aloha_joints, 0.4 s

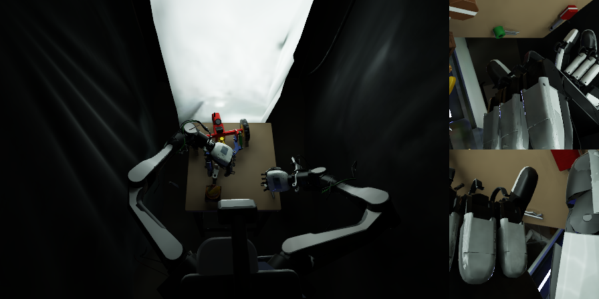R joints -48 -41 56 -75 51 -55, 359 -197 55, -10 1 -99, -1 -100 -1, 33, tips 49 98 61, 50 40 68, 27 74 -2, 39 71 -18, 48 69 -36. L joints 13 -82 97 109 -80 -35, 366 53 102, -72 3 -70, -3 -100 -1, 45, tips 32 -114 65, 36 -35 74, 25 -74 9, 40 -72 -4, 57 -69 -15. Camera -100 38 1163, 49 -1 -87, 1 -100 1
[0.219, -1.439, 1.699, 1.902, -1.389, -0.609, 0.45, 0.032, -0.114, 0.065, 0.036, -0.035, 0.074, 0.025, -0.074, 0.009, 0.040, -0.072, -0.004, 0.057, -0.069, -0.015, -0.841, -0.716, 0.983, -1.309, 0.894, -0.963, 0.34, 0.049, 0.098, 0.061, 0.050, 0.040, 0.068, 0.027, 0.074, -0.002, 0.039, 0.071, -0.018, 0.048, 0.069, -0.036]

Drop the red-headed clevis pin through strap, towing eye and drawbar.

[0.219, -1.439, 1.699, 1.901, -1.389, -0.609, 0.42, 0.032, -0.114, 0.065, 0.036, -0.035, 0.074, 0.025, -0.074, 0.009, 0.040, -0.072, -0.004, 0.057, -0.069, -0.015, -0.890, -0.736, 1.076, -1.336, 1.037, -1.061, 0.29, 0.049, 0.097, 0.061, 0.050, 0.041, 0.068, 0.027, 0.074, -0.002, 0.039, 0.071, -0.018, 0.048, 0.069, -0.036]
